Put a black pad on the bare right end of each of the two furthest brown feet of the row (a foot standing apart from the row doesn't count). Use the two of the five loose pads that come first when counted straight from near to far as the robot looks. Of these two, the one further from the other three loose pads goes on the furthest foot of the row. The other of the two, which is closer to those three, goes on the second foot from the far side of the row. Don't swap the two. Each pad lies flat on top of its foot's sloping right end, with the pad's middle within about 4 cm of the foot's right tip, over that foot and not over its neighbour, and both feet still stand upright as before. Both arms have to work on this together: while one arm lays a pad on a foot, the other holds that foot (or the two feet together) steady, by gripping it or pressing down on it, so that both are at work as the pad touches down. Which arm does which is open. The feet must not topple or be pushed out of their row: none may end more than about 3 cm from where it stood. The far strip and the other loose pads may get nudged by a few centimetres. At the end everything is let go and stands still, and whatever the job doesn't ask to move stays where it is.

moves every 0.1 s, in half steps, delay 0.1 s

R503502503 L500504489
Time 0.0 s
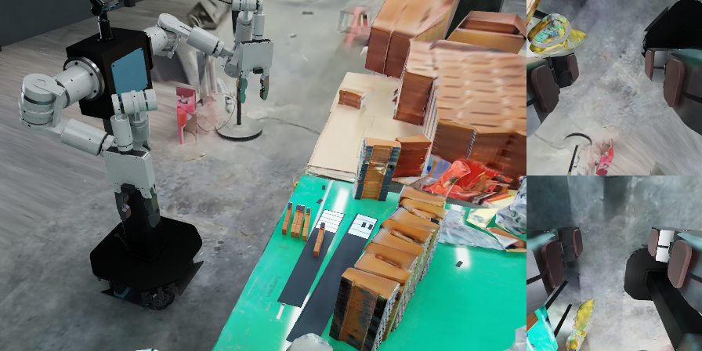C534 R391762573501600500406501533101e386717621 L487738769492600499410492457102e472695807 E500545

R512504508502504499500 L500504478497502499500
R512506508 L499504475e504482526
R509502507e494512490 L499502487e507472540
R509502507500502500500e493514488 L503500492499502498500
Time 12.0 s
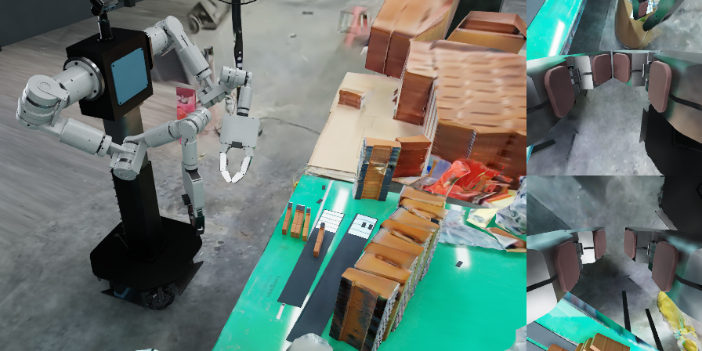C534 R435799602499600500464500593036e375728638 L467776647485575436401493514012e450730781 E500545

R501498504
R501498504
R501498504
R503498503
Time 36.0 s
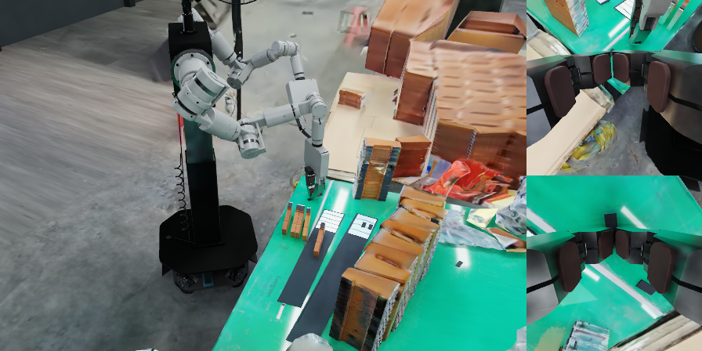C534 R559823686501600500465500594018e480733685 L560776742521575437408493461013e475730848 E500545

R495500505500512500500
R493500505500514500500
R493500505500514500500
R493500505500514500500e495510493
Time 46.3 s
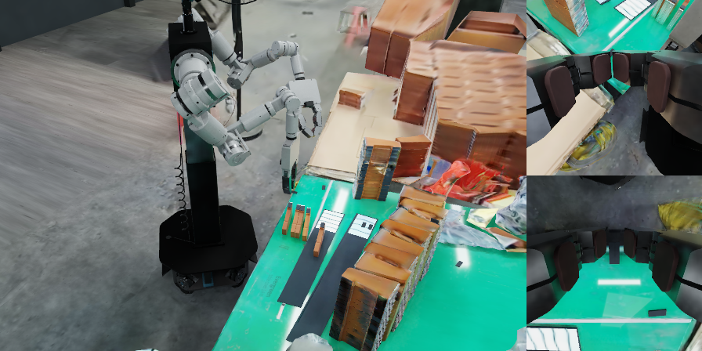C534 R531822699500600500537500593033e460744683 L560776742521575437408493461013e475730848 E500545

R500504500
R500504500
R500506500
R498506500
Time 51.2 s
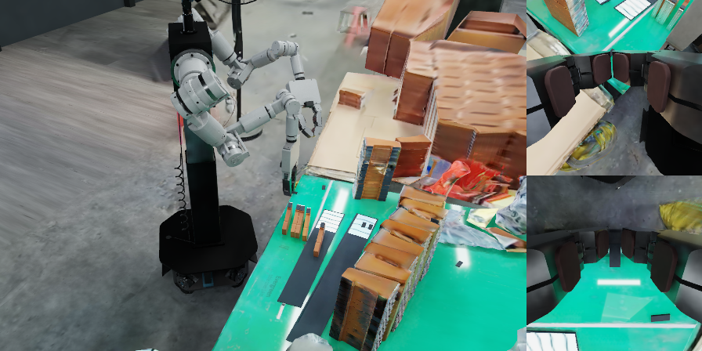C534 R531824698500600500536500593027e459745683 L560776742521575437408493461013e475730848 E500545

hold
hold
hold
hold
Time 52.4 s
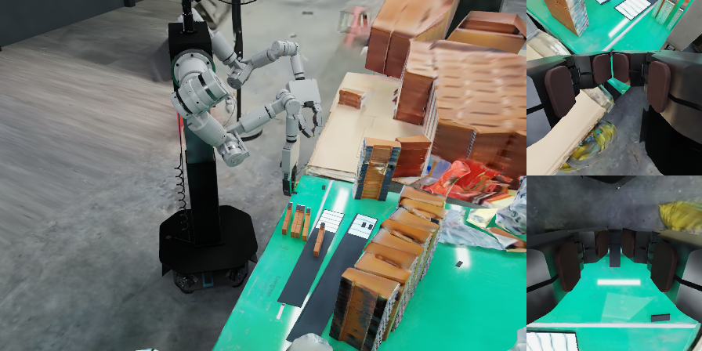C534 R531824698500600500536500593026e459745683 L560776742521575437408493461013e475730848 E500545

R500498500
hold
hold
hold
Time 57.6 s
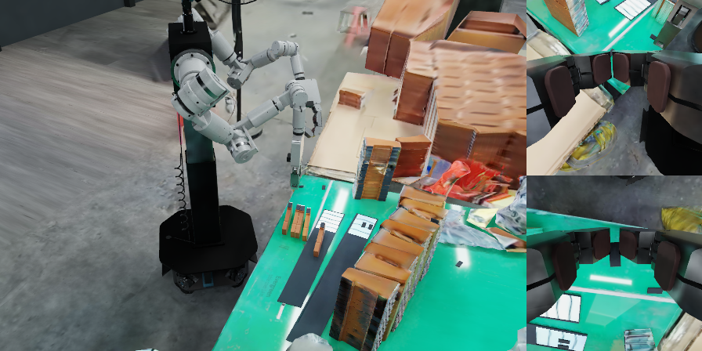C534 R538810689500600500521500598017e469741683 L560776742521575437408493461013e475730848 E500545

R500480486500488498500
R503478484500486500500
R503478482500486500500
R502484488500492500500
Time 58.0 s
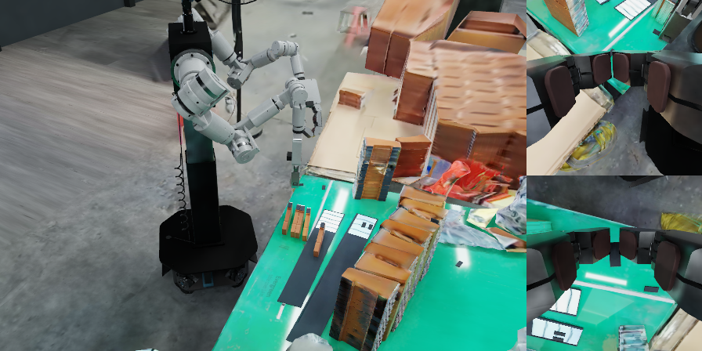C534 R537806687500600500511500599017e471740683 L560776742521575437408493461013e475730848 E500545

R502486488500492500500e505492507
R501482482500486500500e507492505
R502482480500486500500
R502482480500486500500
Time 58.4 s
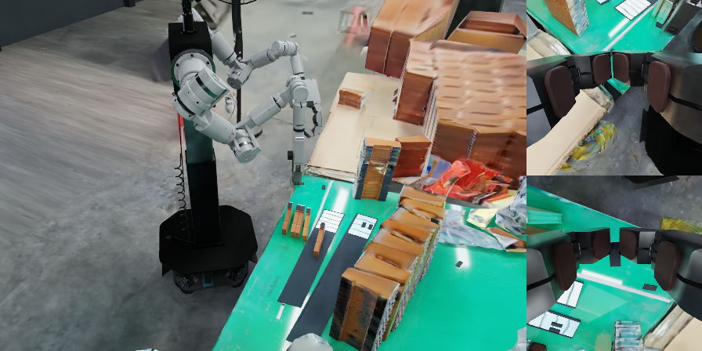C534 R538803683500600500502500600017e473740682 L560776743521575437408493461013e475730848 E500545

R502484478498486502500
R502488476498486502500
R503488474500484502500
R502488476500486502500e509492504
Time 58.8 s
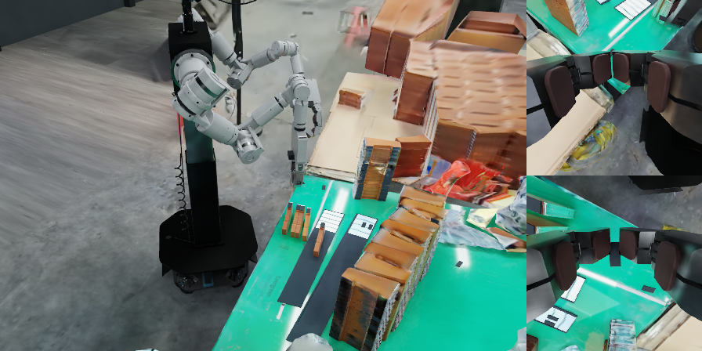C534 R537800679499600499490500600017e476740680 L560776743521575437408493461013e475730848 E500545

R504492476498488502500e505490507
R500494480498486502500
R501494474498486502500
R501496474498488502500
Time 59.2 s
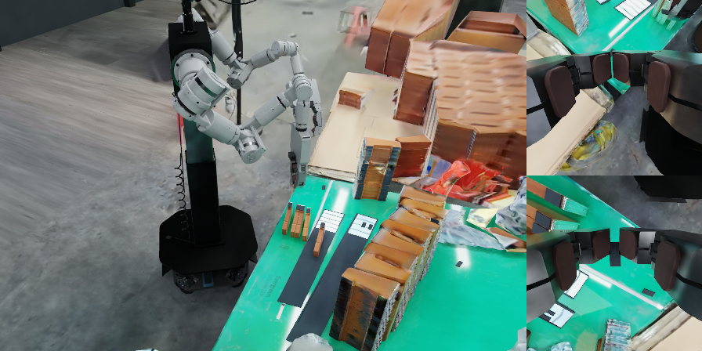C534 R538798674497600498480502598017e479739680 L560776743521575437408493461013e475730848 E500545

R501498474497488504500
R501500474497486504500e508494499
R501500472497486504500e506494503
R498502475499488504500
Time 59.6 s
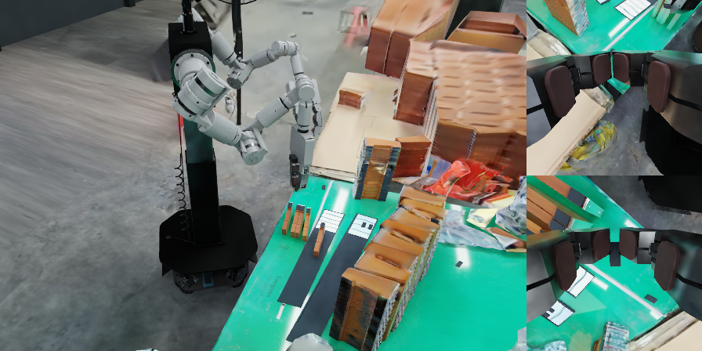C534 R538797668495600495469503595017e482739677 L560776743521575437408493461013e475730848 E500545

R501502474499488504500 L497502491498500498500
R501500472497486504500 L495502483
R501500472498486502500e505498497 L491506480496500499500
R501502472498486502500e504496501 L493504481
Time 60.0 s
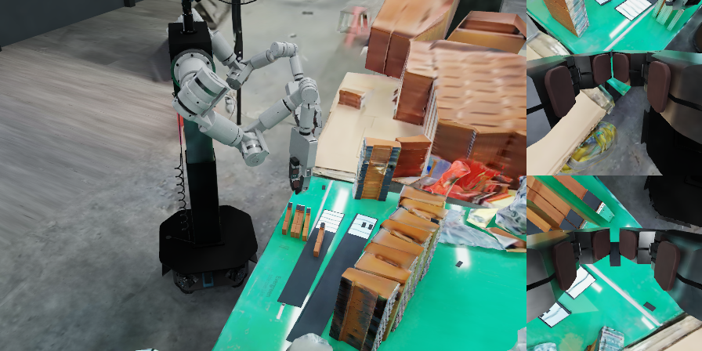C534 R538798662493600494459503591017e484739675 L560776741522574437408494461013e474732848 E500545

R500502480497490504500 L492506478496500499500
R501500482497492504500 L492504474
R501500482498492502500 L490506474496500499500
R501500482498492502500 L490506474494500499500
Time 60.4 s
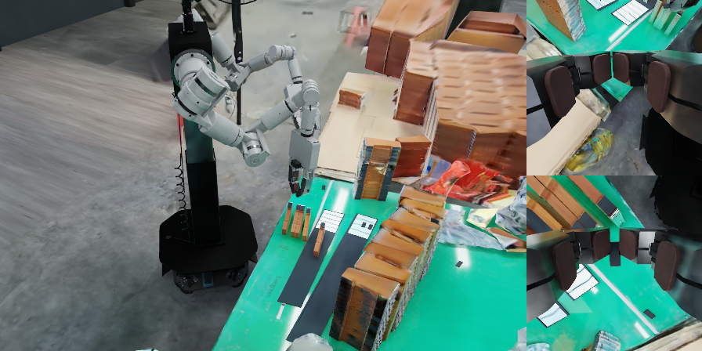C534 R538798658492599491452503588017e485739674 L559777736522572435408493461013e472734846 E500545

R499500484500492502500 L488506474494500499500
R499500484500492502500e502496502 L491506472
R500500486498492502500e499496508 L492506478496502497500e495504503
R500500490500494502500 L492504478e493506507
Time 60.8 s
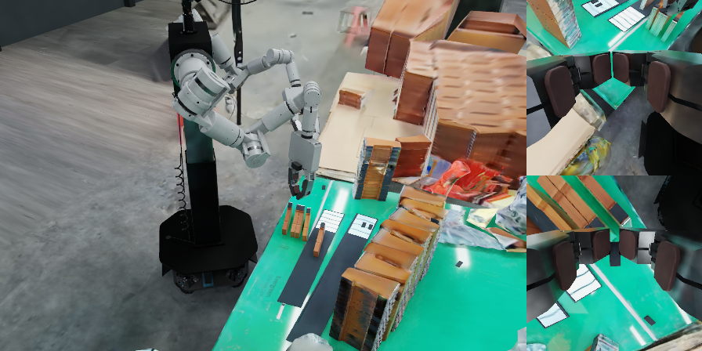C534 R538798654491599490446504584017e486739672 L557778730523569432408493462013e469737845 E500545

R500500486500494502500 L492506478496500499500
R501500484498492502500 L490504474
R498500486498492502500 L490506474496500499500
R500502486498492502500 L491506472494500499500
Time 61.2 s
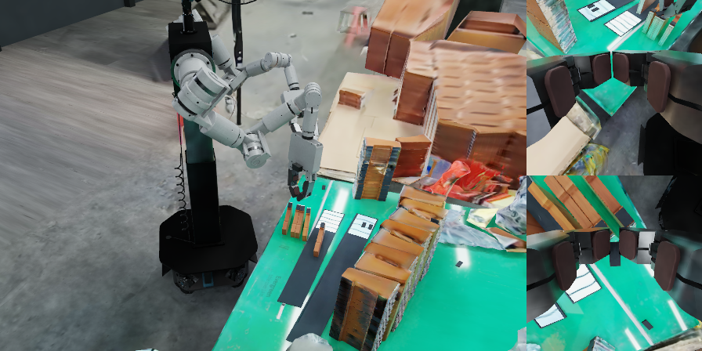C534 R538798651490599488442504581017e486739671 L555779725524568430408493462013e467739844 E500545

R501502484500492502500 L490508474494500499500
R501500484500494502500e502498502 L490506474
R500500488498496500500e499496508 L491504480498500500500e495502505
R497500491500494502500 L491502480496500497500e494504509
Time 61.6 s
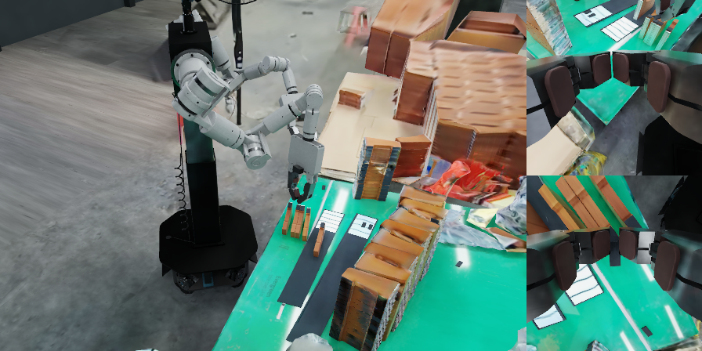C534 R538798648489599487437504578017e487740670 L554780720524565428408492462013e465742842 E500545

R500500488500492502500 L492506478496500497500
R501500484498494502500 L490508476496500499500
R501500484498492502500 L490506474494500499500
R500500486500492502500 L491506472
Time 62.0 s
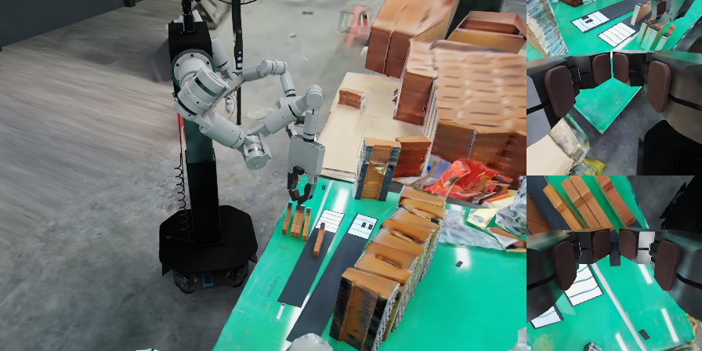C534 R538798645489598485433503574017e487740669 L552781715526562426408493462013e463743842 E500545

R499500484500494502500 L491506472496500499500
R501500484498492502500e500498502 L490504474494500499500
R500500488498494502500e497498508 L491506482
R499502492500496502500 L491506480498500500500
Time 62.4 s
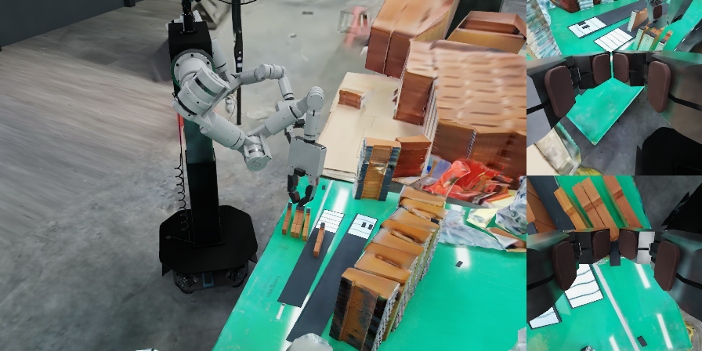C534 R538798642488598483429503570017e488740668 L551782710526559424408492462013e460746839 E500545

R500500488500494502500 L492504474496500497500
R499500486498492502500 L490506474494500497500e488508498
R501500484498492502500 L490508474e491506496
R500500486500492502500 L490506474496502499500
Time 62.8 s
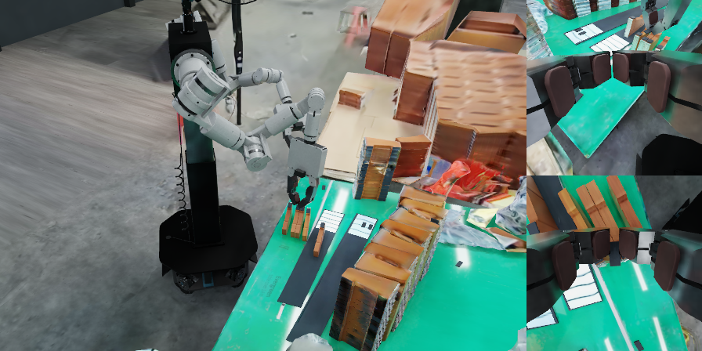C534 R538799640488598482425503566017e488740667 L549782704527556422408493462013e457747838 E500545

R500500486500492500500 L490506474494500499500
R501500484498492500500 L490506474
R500500488 L491506480498500500500
R500500488500496502500e501496506 L493502481496500499500
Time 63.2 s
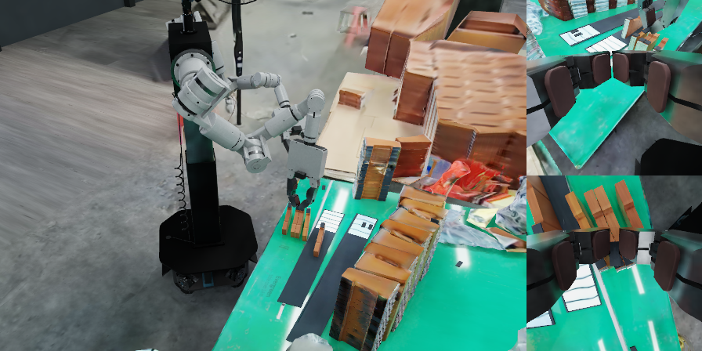C534 R538799637488597481422503562017e488741665 L547784699528554421408492462013e455749835 E500545

R499502486500492502500e501496504 L492504476494500499500
R498502487500492502500 L491506472
R500500486498494502500 L490508474496500497500
R499502484498494502500 L490504474494500497500
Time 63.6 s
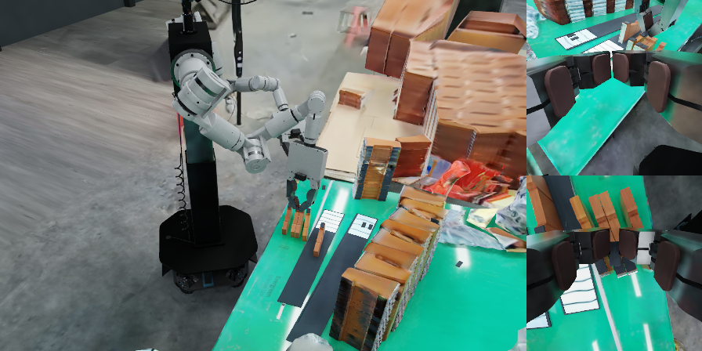C534 R537799634488597480418502558017e488742665 L546785694529551419408492463013e453751833 E500545

R499502484498492502500 L488506474
R500500486500492502500 L490506474496500499500
R500500490 L492504478
R500502488498496502500 L491506480496500499500
